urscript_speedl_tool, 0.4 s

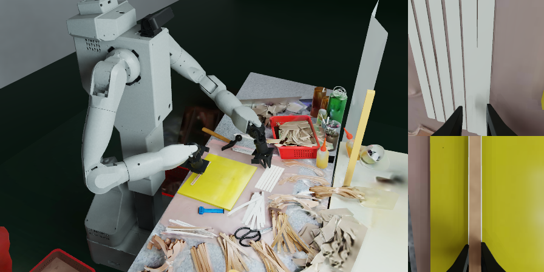R -16 1299 1576, 19 91 38, 89 0 -45, 11. L 323 1298 1626, 30 94 -15, -82 34 45, 22. Camera 1327, 0 56 83, 100 0 0

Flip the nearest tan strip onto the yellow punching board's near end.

speedl(in_tool([0.001, -0.007, 0.003, -0.02, -0.02, 0.00]), a=5) # right
rq_move(168) # right
speedl(in_tool([0.000, 0.002, 0.019, 0.00, 0.00, 0.00]), a=5) # left
rq_move(255) # left
